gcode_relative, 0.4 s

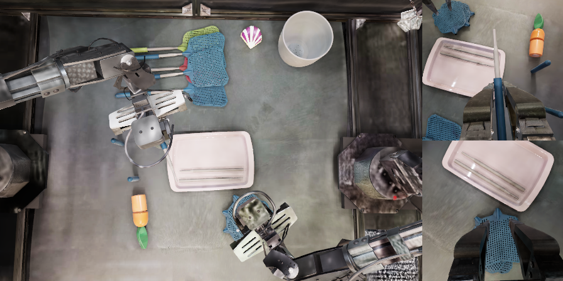R -87 -120 83, 42 32 -85, 59 -81 -2, 26. L 63 69 148, -60 -21 -77, -33 94 0, 11. Camera 0 -9 854, 10 -4 -99, 1 -100 4

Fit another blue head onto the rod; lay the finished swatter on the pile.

T1 G91 G1 X-1.5 Y-1.6 Z-3.1 A0.7 B0.1 C-0.1 S26.3
T2 G91 G1 X0.0 Y0.0 Z0.0 A0.0 B0.0 C0.0 S0.0
